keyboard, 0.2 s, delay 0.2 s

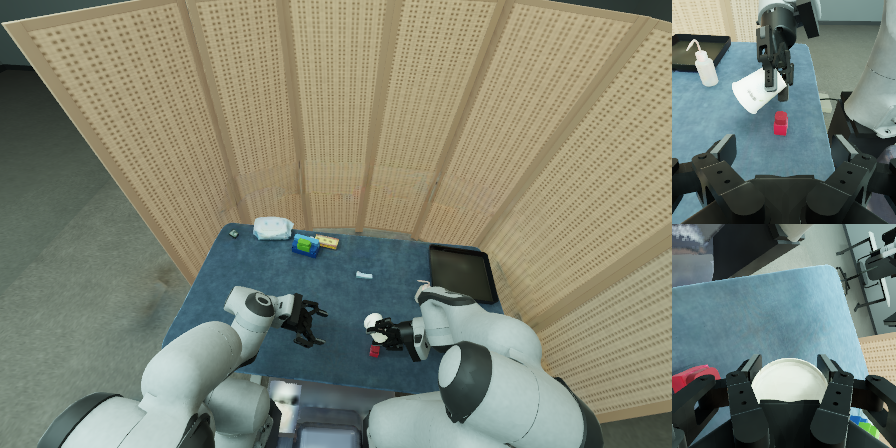R 167 998 353, -86 51 6, -45 -80 41, 51. L -8 930 356, 86 51 -7, -8 -1 -100, 85. Camera 1148, 3 75 66, 100 -3 0

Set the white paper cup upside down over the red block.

R> k19 e11 j1 L> x1
